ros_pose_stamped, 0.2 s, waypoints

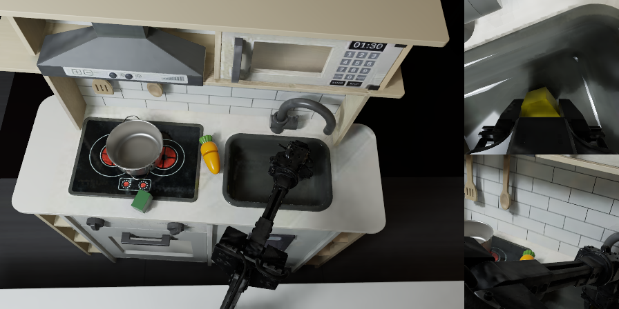R 372 -178 -31, 18 -8 -98, -40 -92 1, 38. Camera 0 0 843, 43 -5 -90, 0 -100 5
pose: {position: {x: 0.3720, y: -0.1777, z: -0.0310}, orientation: {x: 0.974, y: -0.203, z: 0.096, w: 0.023}}
gripper: {position: 0.0382}

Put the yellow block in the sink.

pose: {position: {x: 0.3708, y: -0.1811, z: -0.0373}, orientation: {x: 0.974, y: -0.205, z: 0.091, w: 0.024}}
gripper: {position: 0.0000}
